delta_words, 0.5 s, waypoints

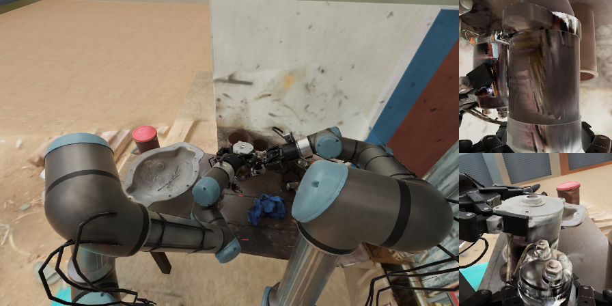R 123 695 634, -87 49 2, 15 21 97, 57. L 60 631 649, 41 26 87, -91 8 41, 80. Camera 925, 1 71 70, 100 -1 0

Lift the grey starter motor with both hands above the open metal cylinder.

R left 87 up 30 near 33 tipaway 12 cw 2 tipright 1 close 41 L left 88 up 31 near 43 tipaway 12 cw 2 tipright 2 close 40
